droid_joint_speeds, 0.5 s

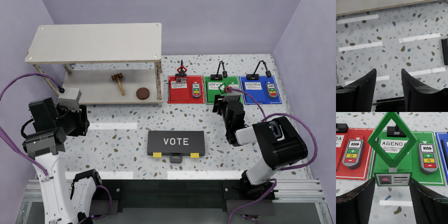R joints 17 92 22 57 13 3, 389 -233 86, 97 4 -23, 4 -100 0, 54. L joints 17 43 61 -62 18 17, 193 321 244, 74 -9 -67, -13 -99 0, 43. Camera -176 -5 964, 49 2 -87, 0 -100 -2

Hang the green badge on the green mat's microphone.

[0.00, 0.01, 0.00, 0.02, 0.02, 0.00, 0.85, 0.00, 0.00, 0.00, 0.00, 0.00, 0.00, 0.51]
